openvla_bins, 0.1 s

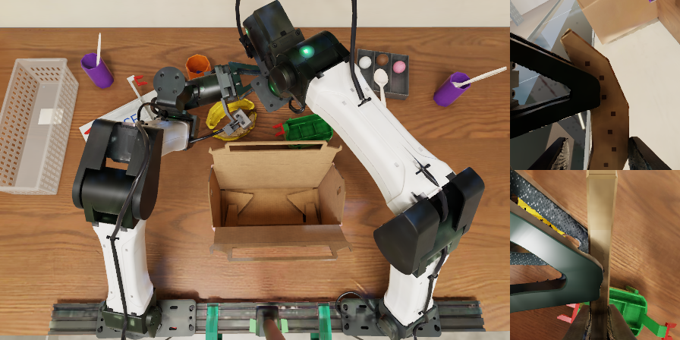R 47 -167 674, -5 -14 99, 84 -55 -4, 11. L 17 -193 682, 97 -25 -3, 1 -9 100, 37. Camera 788, 1 -33 -94

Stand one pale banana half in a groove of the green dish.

127 128 128 128 128 128 0 126 128 128 128 128 128 105
